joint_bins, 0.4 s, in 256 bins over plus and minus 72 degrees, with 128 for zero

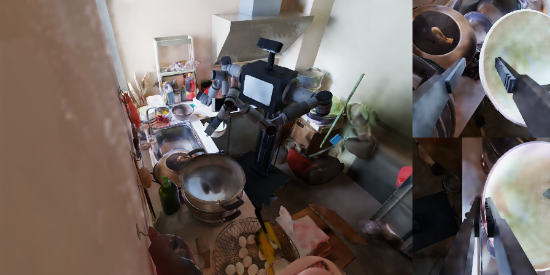R joints 163 -103 -118 -95 44 128 -7, 351 -17 364, 30 34 -89, 92 -34 18, 7. L joints -149 -116 120 -68 -39 106 15, 468 -24 368, -3 -49 -87, -95 -27 18, 40. Camera 1115 711 1113, -50 -60 -62, -76 64 0

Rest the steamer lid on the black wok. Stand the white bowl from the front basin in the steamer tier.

128 128 128 128 128 128 128 0 128 128 128 128 128 128 127 90
